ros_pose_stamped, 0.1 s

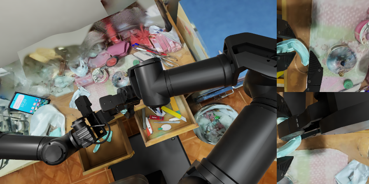R 305 -83 56, -1 44 -90, 100 2 0, 83. L 296 -67 54, 19 -34 -92, 9 -93 37, 32. Camera 178 -237 769, 22 9 -97, -36 -92 -16
right_pose: {position: {x: 0.3046, y: -0.0826, z: 0.0557}, orientation: {x: -0.683, y: -0.694, z: -0.160, w: 0.162}}
right_gripper: {position: 0.0829}
left_pose: {position: {x: 0.2958, y: -0.0666, z: 0.0545}, orientation: {x: 0.977, y: 0.064, z: 0.087, w: 0.182}}
left_gripper: {position: 0.0318}

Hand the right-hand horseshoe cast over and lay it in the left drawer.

right_pose: {position: {x: 0.3043, y: -0.0827, z: 0.0556}, orientation: {x: -0.683, y: -0.694, z: -0.160, w: 0.161}}
right_gripper: {position: 0.0656}
left_pose: {position: {x: 0.2958, y: -0.0666, z: 0.0545}, orientation: {x: 0.978, y: 0.064, z: 0.087, w: 0.181}}
left_gripper: {position: 0.0000}
